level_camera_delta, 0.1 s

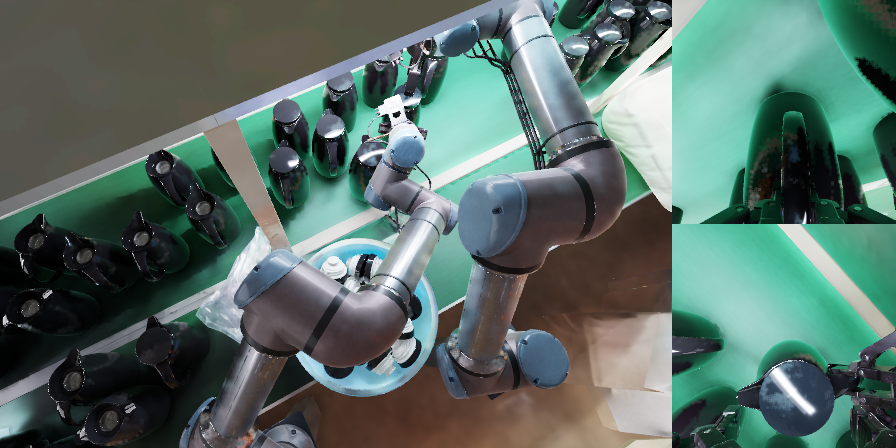R 204 755 678, 0 100 0, -26 0 -96, 87. L 192 859 610, 13 71 70, -98 0 18, 19. Camera 1016, 0 94 34, 100 0 0

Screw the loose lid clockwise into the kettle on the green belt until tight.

R491504499500500500501 L500500500500500500481
